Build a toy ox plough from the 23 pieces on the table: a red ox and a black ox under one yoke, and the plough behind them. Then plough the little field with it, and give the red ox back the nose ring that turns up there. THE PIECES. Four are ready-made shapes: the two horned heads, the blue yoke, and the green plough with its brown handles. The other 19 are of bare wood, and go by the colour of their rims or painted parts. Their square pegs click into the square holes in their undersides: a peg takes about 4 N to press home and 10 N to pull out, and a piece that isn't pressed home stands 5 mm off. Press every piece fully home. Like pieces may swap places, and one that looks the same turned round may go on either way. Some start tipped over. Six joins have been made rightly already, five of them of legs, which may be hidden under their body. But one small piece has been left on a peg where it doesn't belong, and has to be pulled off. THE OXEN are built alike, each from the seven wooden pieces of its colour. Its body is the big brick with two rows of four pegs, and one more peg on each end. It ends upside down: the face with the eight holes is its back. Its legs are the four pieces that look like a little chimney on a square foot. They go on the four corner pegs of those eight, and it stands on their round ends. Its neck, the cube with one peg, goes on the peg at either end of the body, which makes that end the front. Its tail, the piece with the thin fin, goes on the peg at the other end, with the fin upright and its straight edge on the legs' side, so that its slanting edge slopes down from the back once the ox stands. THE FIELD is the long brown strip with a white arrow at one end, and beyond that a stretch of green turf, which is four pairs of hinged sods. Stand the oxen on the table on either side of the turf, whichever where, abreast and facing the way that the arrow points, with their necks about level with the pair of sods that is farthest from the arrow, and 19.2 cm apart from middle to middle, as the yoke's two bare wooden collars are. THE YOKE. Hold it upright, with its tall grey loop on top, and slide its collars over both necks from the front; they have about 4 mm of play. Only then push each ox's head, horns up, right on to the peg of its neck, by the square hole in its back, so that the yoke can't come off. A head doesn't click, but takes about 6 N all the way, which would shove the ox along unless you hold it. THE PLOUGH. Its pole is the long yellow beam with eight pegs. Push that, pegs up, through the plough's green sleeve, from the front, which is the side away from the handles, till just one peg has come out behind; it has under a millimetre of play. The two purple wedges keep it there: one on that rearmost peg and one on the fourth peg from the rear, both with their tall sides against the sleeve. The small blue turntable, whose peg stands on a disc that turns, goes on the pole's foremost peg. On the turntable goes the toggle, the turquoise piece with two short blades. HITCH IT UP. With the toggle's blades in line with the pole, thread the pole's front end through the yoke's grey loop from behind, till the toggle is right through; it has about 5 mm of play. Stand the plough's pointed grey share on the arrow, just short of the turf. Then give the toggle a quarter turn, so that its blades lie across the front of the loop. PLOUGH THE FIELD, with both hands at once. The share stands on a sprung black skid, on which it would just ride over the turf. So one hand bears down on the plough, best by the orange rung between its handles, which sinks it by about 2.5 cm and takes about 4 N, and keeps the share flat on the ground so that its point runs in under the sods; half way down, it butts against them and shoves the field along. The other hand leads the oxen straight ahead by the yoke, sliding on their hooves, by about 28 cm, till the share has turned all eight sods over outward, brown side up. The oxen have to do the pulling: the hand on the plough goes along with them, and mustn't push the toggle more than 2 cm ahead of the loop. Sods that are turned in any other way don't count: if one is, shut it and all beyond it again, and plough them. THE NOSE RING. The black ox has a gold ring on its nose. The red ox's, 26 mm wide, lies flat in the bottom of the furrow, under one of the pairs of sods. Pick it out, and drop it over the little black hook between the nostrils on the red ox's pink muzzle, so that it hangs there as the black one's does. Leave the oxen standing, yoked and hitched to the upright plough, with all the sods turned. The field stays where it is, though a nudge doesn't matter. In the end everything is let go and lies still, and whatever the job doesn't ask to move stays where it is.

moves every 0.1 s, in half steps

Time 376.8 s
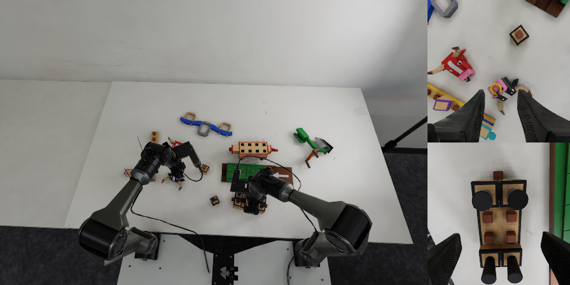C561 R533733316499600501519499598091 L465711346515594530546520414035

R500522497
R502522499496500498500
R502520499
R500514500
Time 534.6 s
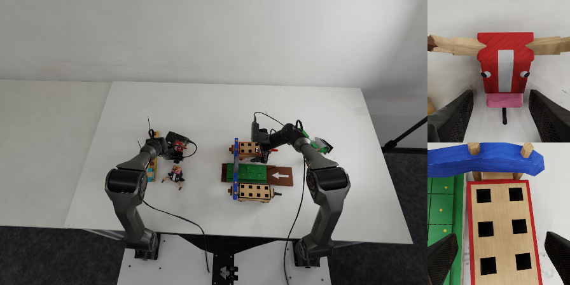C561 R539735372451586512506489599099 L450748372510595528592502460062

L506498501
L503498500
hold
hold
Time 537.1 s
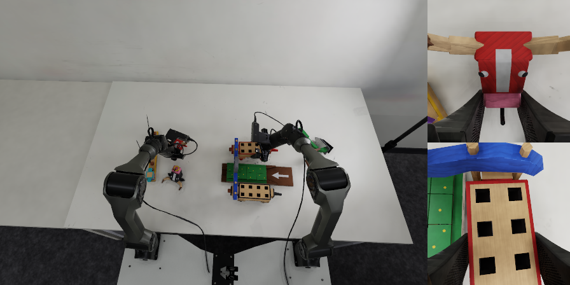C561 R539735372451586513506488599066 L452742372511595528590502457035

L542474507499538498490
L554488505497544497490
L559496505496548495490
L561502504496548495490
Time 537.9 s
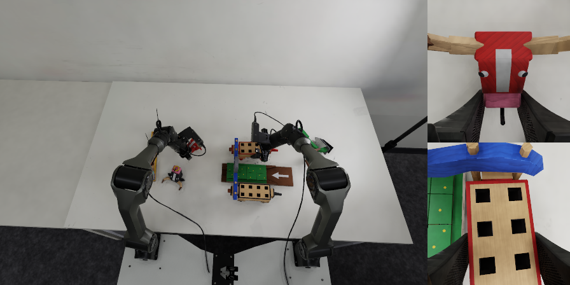C561 R539735372451586513506488599066 L468740374525595519558501419035

L563498497500550490490
L563498494500548490490
L563498494501548489490
L565496493501548489490
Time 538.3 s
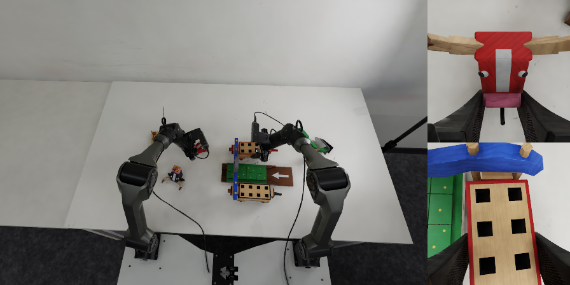C561 R539735372451586513506488599066 L477740374533594513535500406035

L563496492503548487490
L564494489503548487490
L562494490503542487490
L558494491501534489490
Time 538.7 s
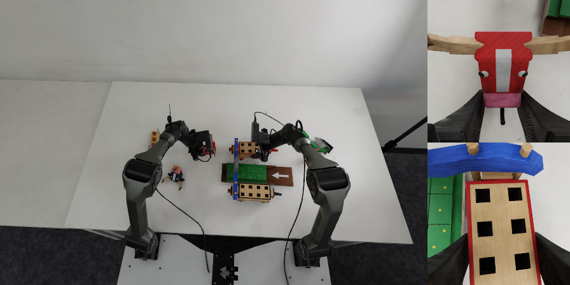C561 R539735372451586513506488599066 L486740373540592506511502401035

L549494490500526490490
L542496491499516493490
L536496493498510494490
L532496494496506495490
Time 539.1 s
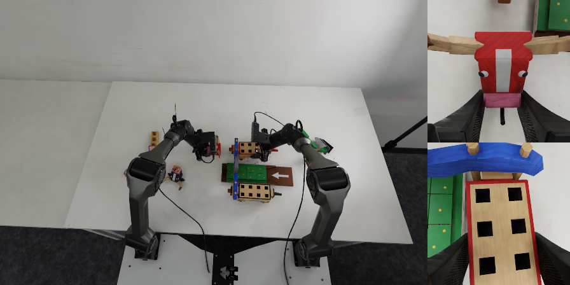C561 R539735372451586513506488599066 L491740372542591504502503400035

L527496495496504495490
L526496494496502495490
L526496494496502495490
L526496497496500495490
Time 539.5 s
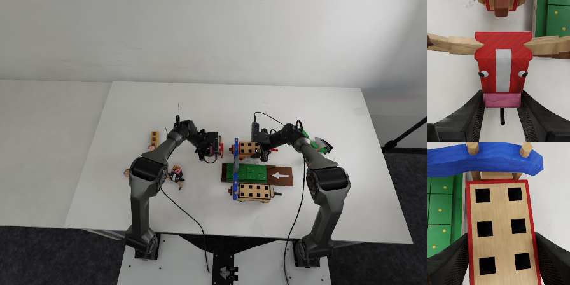C561 R539735372451586513506488599066 L494740372542591503500504400035

L520496496496500495490
L513496497496500495490
L509496498
L509496498
L509496498
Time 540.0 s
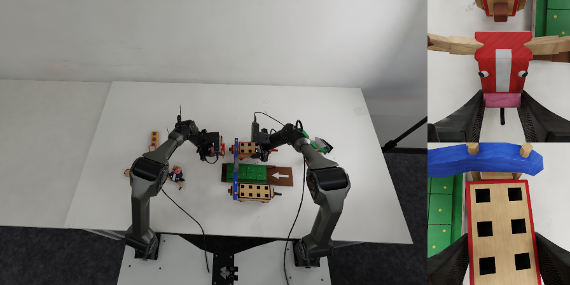C561 R539735372451586513506488599066 L495740372543590503500504400035

L509496498
L506498498
L503498497
hold
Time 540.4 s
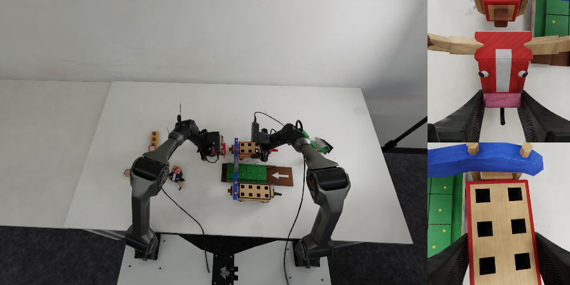C561 R539735372451586513506488599066 L496739372544590502501502400035

hold
hold
L506500501
L511500501
L516500500
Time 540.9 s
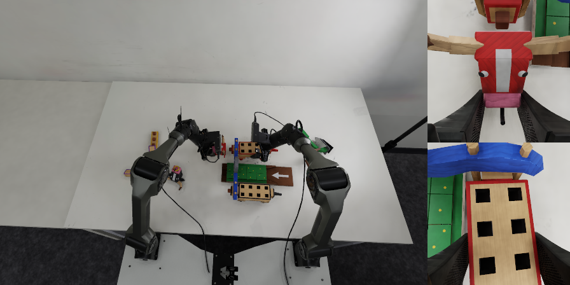C561 R539735372451586513506488599066 L497739372544590502500502400035

L519500497
L513500497
L506502498
hold
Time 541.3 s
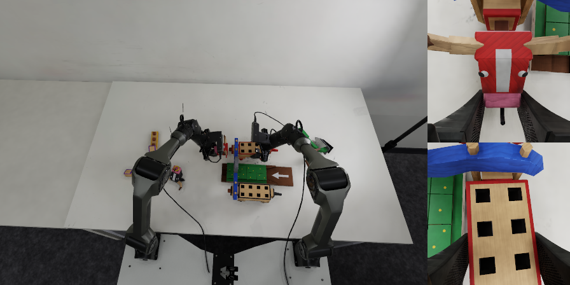C561 R539735372451586513506488599066 L499739372544590502500502400035

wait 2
L504500499
L507500499
L510500500
L510500500
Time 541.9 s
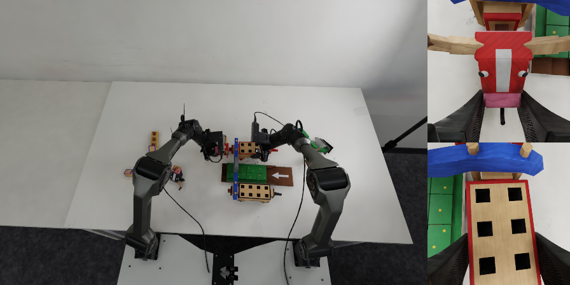C561 R539735372451586513506488599066 L500739372544590502501502400035

L510500500
L508500501
L508500501
L510500500
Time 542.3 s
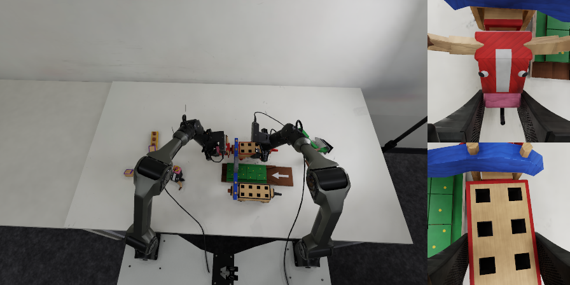C561 R539735372451586513506488599066 L502740372545589502501502400035

L507500499
hold
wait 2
R493498498 L512496498
R486496496500498503490 L520494496500502497490
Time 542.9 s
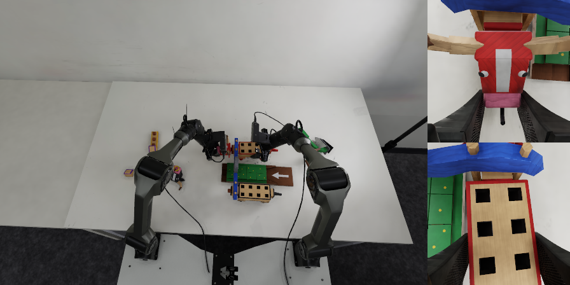C561 R539735372451586513506488599066 L502740372544590502501501400035

R481494493 L527492495
R475494492499496506490 L533490493501502494490
R471492490498496507490 L538490492502502493490
R470490491498496507490 L539488491502502493490
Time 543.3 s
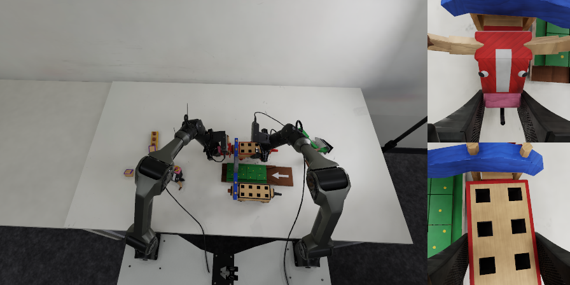C561 R539735372451586513506488599066 L503739372544590501501501400035

R470492491499496506490 L536488491502502493490
R470492491499496506490 L534488490499502493490
R471492493498496507490 L532488492501502494490
R471492493499496506490 L532488492502502493490
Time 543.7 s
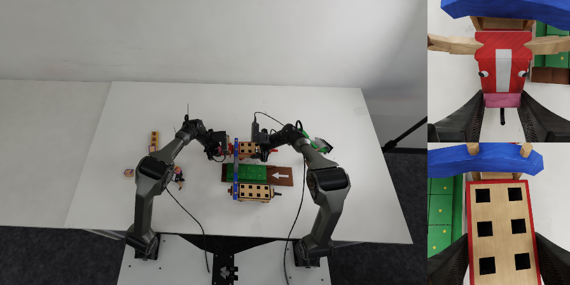C561 R539735372451586513506488599066 L503739372544590501501501400035

R470492491499496506490 L532488492502502493490
R471492493498496507490 L532488492502502493490
R471492493498496507490 L532488492502502493490
R471492493499496506490 L532488492502502493490
R471492493499496506490 L532488492502502493490
R470492491498496507490 L532488492502502493490
R485494497500498503490 L519494495500502497490
R494498499 L507498496
R496498501501498502490 L506500498500502500490
R504500505502500499490 L499502498
R509502505 L493504501500500503490
R514502507503500497490 L488506502
R516504507 L487508503
R516504507 L487506503
R515504506 L487506503
R508502504 L493504501
R503500500 L497502500
R500500500500498500490 L502500499500502500490
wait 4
R494498499 L507498499
R487496497500498503490 L514494498503502497490
R481494495498496504490 L520492496
R474492493499496506490 L525490495502502496490
R471492493499496506490 L528490493502504493490
R467490491498494507490 L532488492502504493490
R467490491498494507490 L530488493502504493490
R468490493498494507490 L530488493502502493490
R468490493498494507490 L530488493502502493490
R468490493498494507490 L530488493502502493490
R468490493498494507490 L530488493502502493490
R468490493498494507490 L530488493502502493490
R468490493498494507490 L530488493502502493490
R468490493498494507490 L530488493502502493490
R468490493498494507490 L530488493502502493490
R468490493498494507490 L530488493502502493490
R468490493498494507490 L530488493502502493490
R468490493498494507490 L530488493502502493490
R468490493498494507490 L530488493502502493490
R468490493498494507490 L530488493502502493490
R482494497500496503490 L517494496500502497490
R492498499501498502490 L506498498502502499490
R496498501 L504498499
R503500503502498499490 L497500500501502502490
R507502505 L493504501
R511502507502500496490 L488504502501500504490
R514502507 L485506504
R514504507 L487506503
R514502507 L487504503
R507502505 L491502502
R503500503502498499490 L497500500501500502490
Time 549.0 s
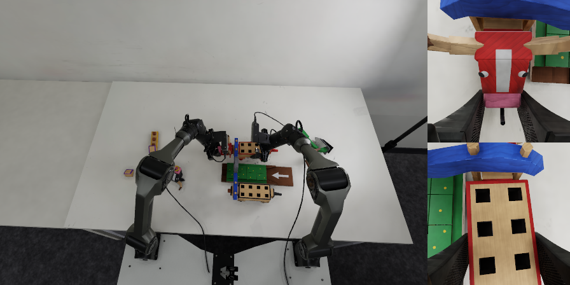C561 R539735372451586513506488599066 L503739372543590501500501400035

R498498501 L502500499
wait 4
R498500501500498500530 L500500500500500500530
R498498501500498500530 L500500500500500500530
R500498503500498500524 L500500500500500500524
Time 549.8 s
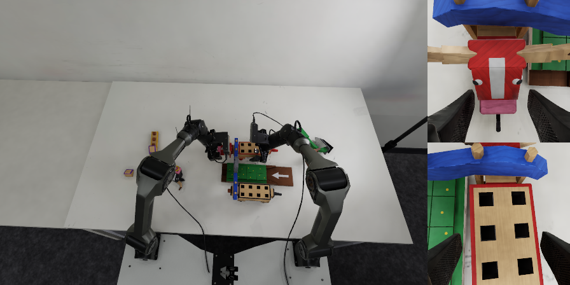C561 R538735372451586513505488599092 L505739371543590501498502400061

R507498505500502500506 L491500505500498500505
R509498508 L485500510
R509498505 L485500510
R508498506 L485500510
R509498505 L485500510
R508498506 L485500510
R509498505 L485500510
R509498505 L486500509
R511498507 L489500506
R508498506 L492500506
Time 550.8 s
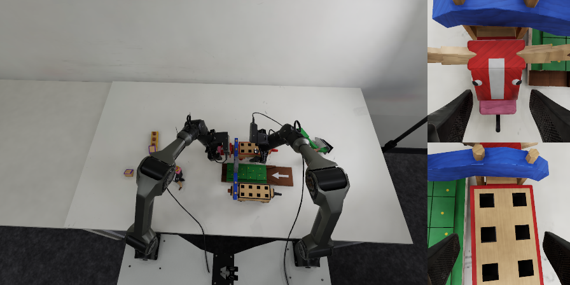C561 R538736372451586512504488599095 L505739371543590501498502400064

R509498508 L495500504
R511498507
R511498507
R511498507
R511498507
R511498507
R507498505
R507498505
R505498503
R505498503
R504500502
R506500501
R506500501
R506500501
R506500501
R506500501
R506500501
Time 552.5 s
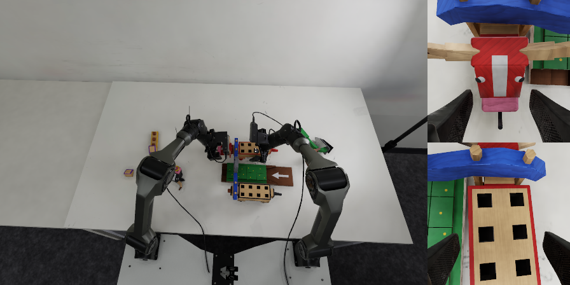C561 R538735372451586513505488599095 L504739371543590501499502400064

R504500502
hold
hold
hold
R513476494500502503500 L486474499
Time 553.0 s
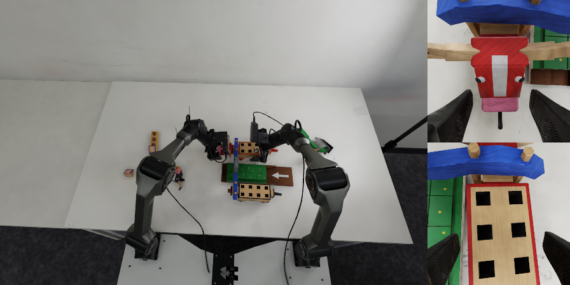C561 R538735372451586513505488599095 L504739371543590501499502400064

R525454490 L472446497500498500500
R522434474501502502500 L454434494500488500500
R514422457503502497500 L444434489500478500500
R497430437 L440454485500468503500
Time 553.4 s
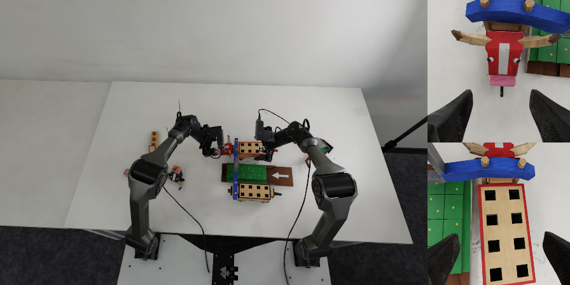C561 R542726369451586515507487599095 L498729372545589506507503400064

R487446422499500496500 L441474479498466504500
R484460425 L448484481498468504500
R482470419498498494500 L449486483500466503500
R485478413496498493500 L448486481501464502500
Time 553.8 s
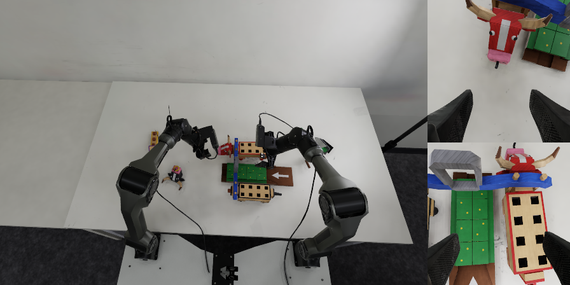C561 R541719357453587514506487599095 L490725368542590512525501403064

R487482415496500493500 L448488481501466502500
R490492412494500492500 L447488479501466502500
R494500409491500492500 L447490477501466502500
R497504412491500492500 L450492477502466499500
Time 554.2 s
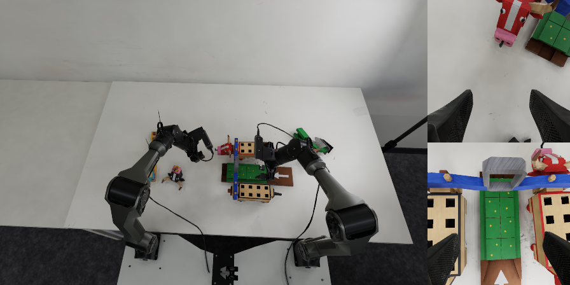C561 R539718343457590511506491599095 L482723365539590520543502410064

R500514412490500491500 L450494474502466499500
R502520412490500491500 L447496471502464499500
R505522418490500491500 L450496471503466500500
R502532431490500491500 L443498466504462499500
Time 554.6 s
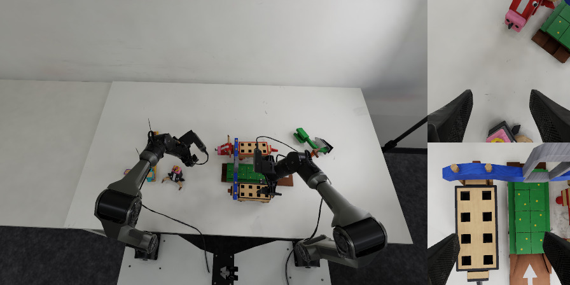C561 R540721330462593505506497600095 L474722360536589528560501420064

R499542439491500492500 L437500459505456496500
R498532460493500495500 L432506453505452496500
R497516481 L434508451505454496500
R497502497 L452506467503468497500
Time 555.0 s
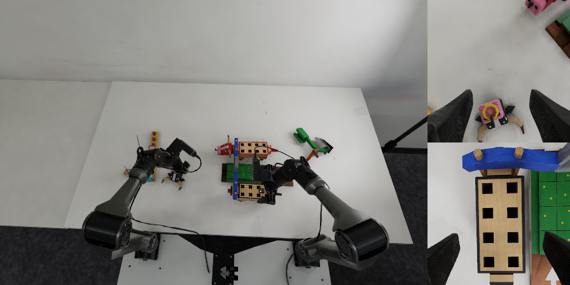C561 R540725323465594498505504600095 L464722353530588537578501437064

L461508472505472496500
L465508474505474496500
L467510473505476496500
L471510477503480497500
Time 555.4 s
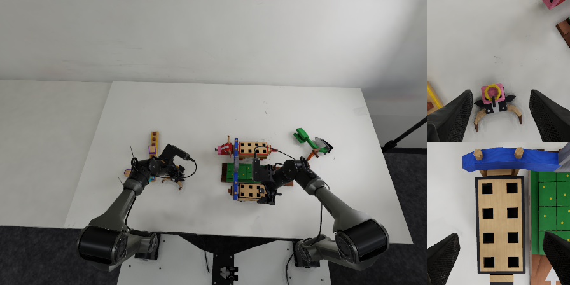C561 R540726323465594499505503600095 L459723348526586543585499448064

L479508484503486500500
L484510490503488500500
L485512492503488500500
L486514493503490500500
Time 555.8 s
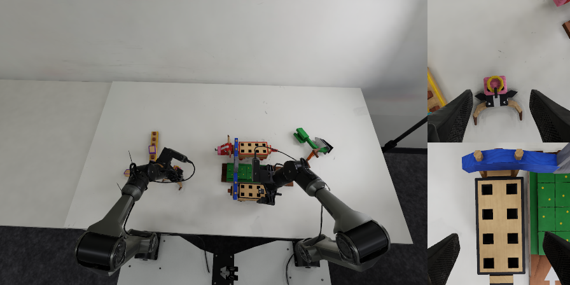C561 R540725323465594500505502600095 L457724346524586545589499454064

L485516494503490500500
L485516494503490500500
L488512495503490500500
L493508498503494500500
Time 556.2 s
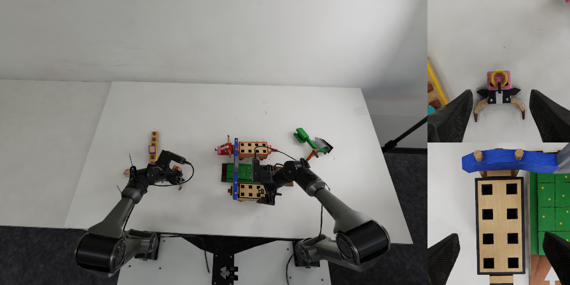C561 R540725323465594500505502600095 L455727345523586547591499458064

L496504498
hold
hold
hold
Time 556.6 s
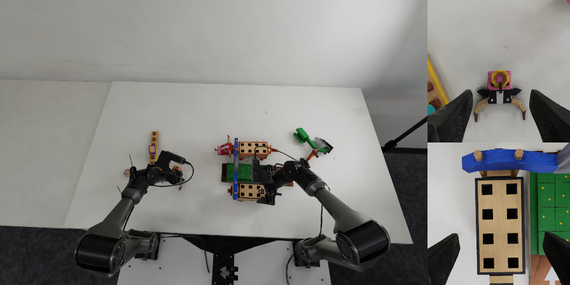C561 R540725323465594500505502600095 L455727345522585547591499459064

hold
hold
hold
hold
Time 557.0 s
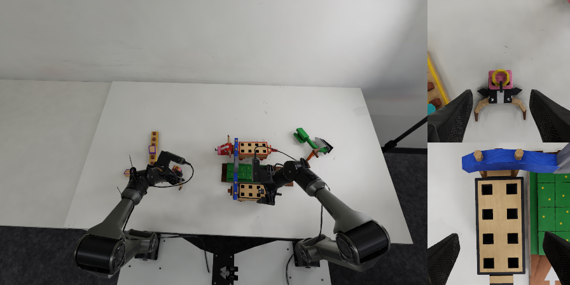C561 R540725323465594500505502600095 L455727345522585548591499459064

hold
R494514499 L504514507
R489528499 L506526513502498499500
R490524500 L505524512
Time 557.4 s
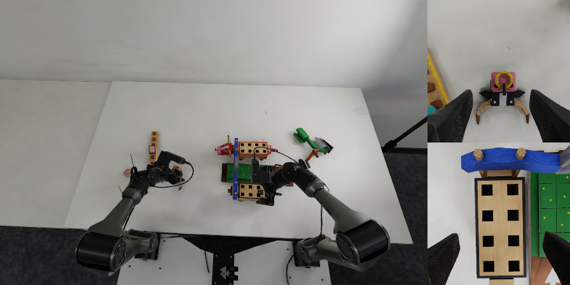C561 R539727323466594501505500600095 L454729347521585549592500461064

R488528502 L509526511
R488530502 L512526511
R487532500 L513528513
R489522499 L511522507
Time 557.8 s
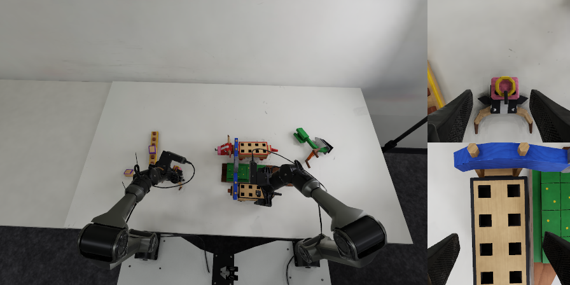C561 R538731323466594502506500600095 L455732349521584550592500461064

R492520499 L509518505
R492520499 L509518505
R492522499 L509520505
R489522499 L511522507
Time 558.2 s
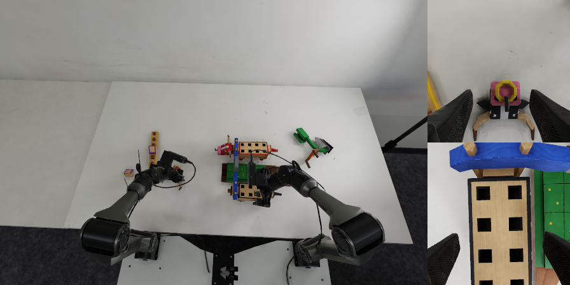C561 R537733323466594502506500600095 L456734350521584550592500461064

R489524499 L511522507
R492518499 L508518504
R494512499 L507512499
R496508498 L506508498
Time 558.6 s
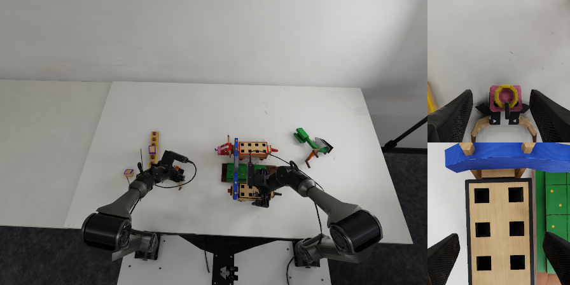C561 R537735324466594502506500600095 L456736351521584550592500461064

R496508498 L506508498
R496508498 L506508498
R497508497 L506506498
R497508497 L506506498
R497508497 L506506498
R496506498 L506506498
R496506498 L506506498
R497506500 L506506498
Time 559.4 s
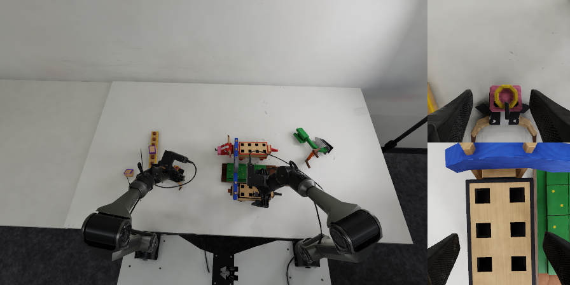C561 R536735323466594501506501600095 L456736351521584550592500461064

R497504500 L506506498
R497504500 L505506496
R497504500 L503504497
R497504500 L503502497
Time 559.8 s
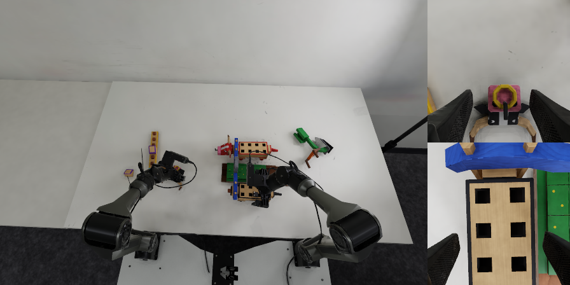C561 R536735323466594501506501600095 L456736351521584549592500461064

R497504500 L503502497
L503502497
L502502499
hold
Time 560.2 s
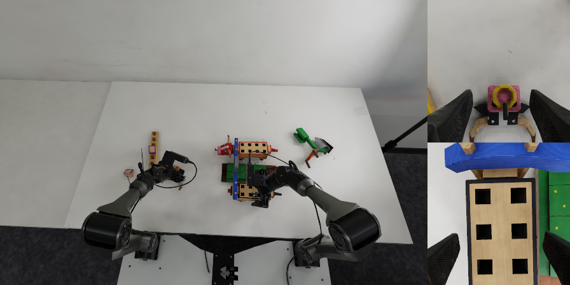C561 R536736323465594500506502600095 L457736351521584549592500460064

hold
hold
L502504499
hold
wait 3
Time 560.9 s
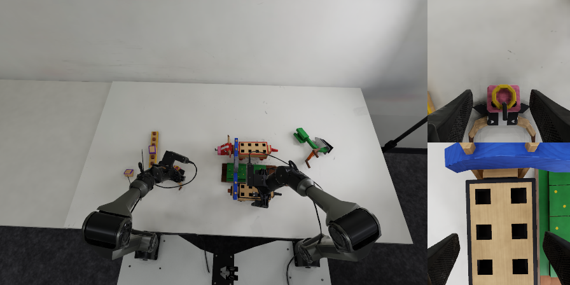C561 R536736323465594500506502600095 L457737351522585549592500460064

R501500502502500499460 L502500499501500502460
R501500502502498499460 L502500499501500502460
R500500500502500499460 L500500500501500502460
R500500500500500500460 L497500500501500502466
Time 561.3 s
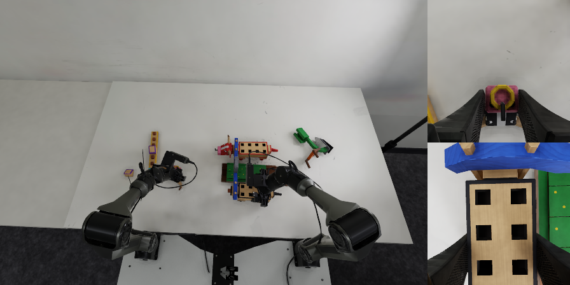C561 R536736323465594501505501600063 L457737351522584549592499461035

R501500502500500500460 L497500500501500502466
R503500500502500499460 L497500500500500503466
R503500500
R501500502
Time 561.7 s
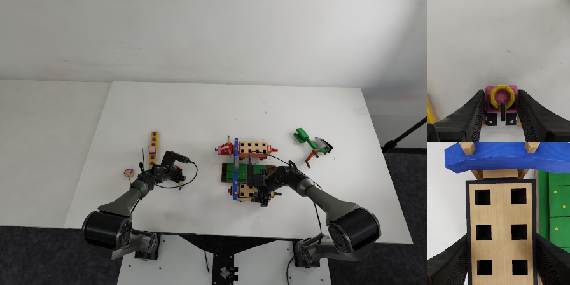C561 R536736323465594501505501600063 L457737351521585549592499461035

R500500500
R501500502
R503500500
hold
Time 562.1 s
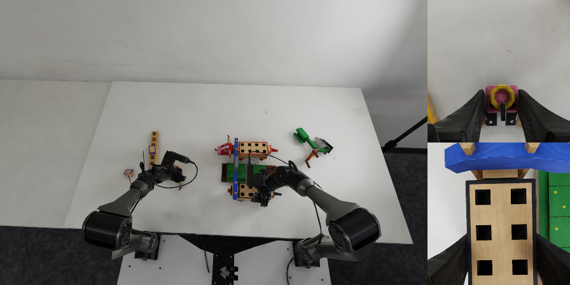C561 R536736323465594501505501600063 L457737351521585549592500461035

R501500502
R502500499 L500472497499500498490
R503500500 L502444496499498496490
R501500502 L508440491495490488490
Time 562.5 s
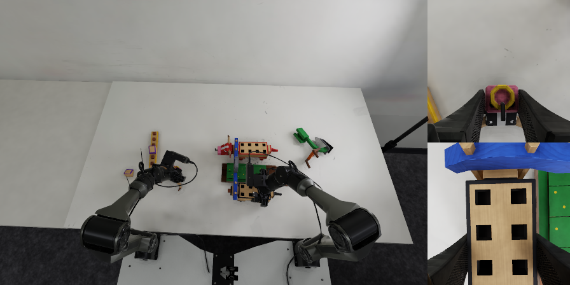C561 R536736323465594501505501600063 L457733349521586547592499460035

L511446488492480481490
L514466483487472472490
L518478477483468467490
L522484476482468466490
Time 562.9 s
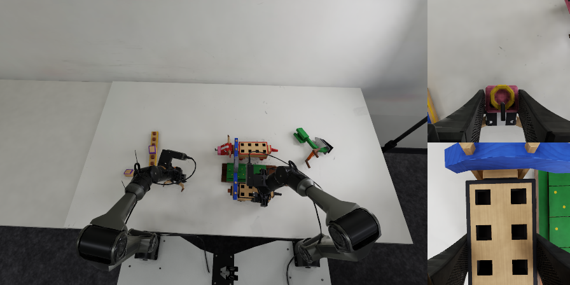C561 R536736323465594501505501600063 L459729346525587543595486472035

L528488474478466464490
L529492473475466464490
L531494472475466464490
L532494473473466465490
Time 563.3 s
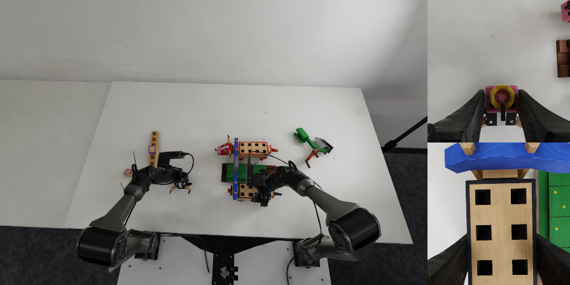C561 R536736323466594501505501600063 L462729342533587536594468492035

L532496473472468463490
L532496473471468465490
L534498475469470466490
L535500476468470467490
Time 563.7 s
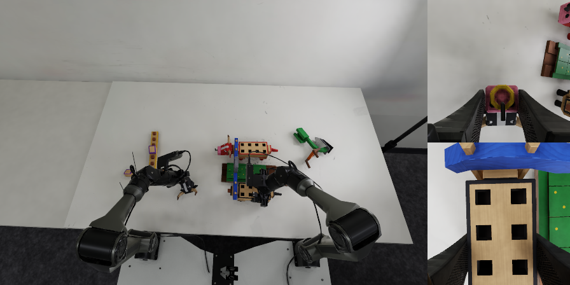C561 R536736323466594501505501600063 L466729338542586529588453513035

L535502476465470467490
L536504475463470468490
L536502475462472467490
L535502476462472469490
